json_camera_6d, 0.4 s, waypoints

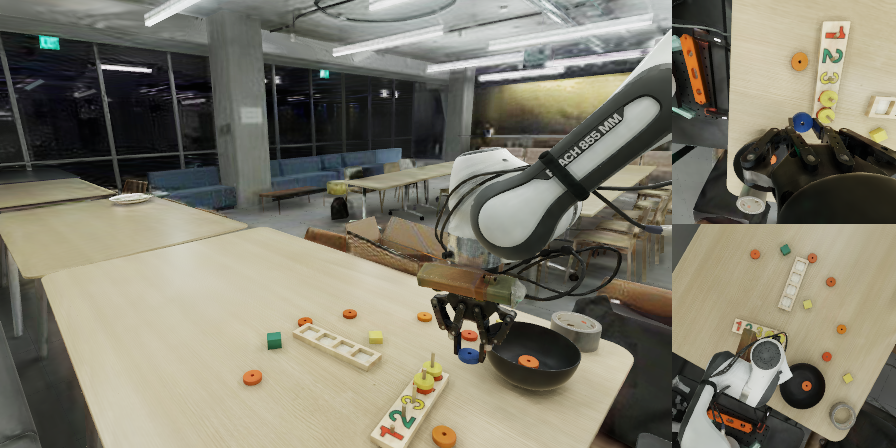R 235 223 654, 4 97 23, -81 -10 57, 36. Camera 485, -2 -97 -26
{"arm": {"position": [0.235, 0.223, 0.654], "rotation": [-0.582, 0.210, -0.786, -0.812, -0.104, 0.574], "gripper": 0.036}}

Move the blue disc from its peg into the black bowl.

{"arm": {"position": [0.335, 0.212, 0.690], "rotation": [-0.581, 0.219, -0.783, -0.813, -0.128, 0.568], "gripper": 0.017}}
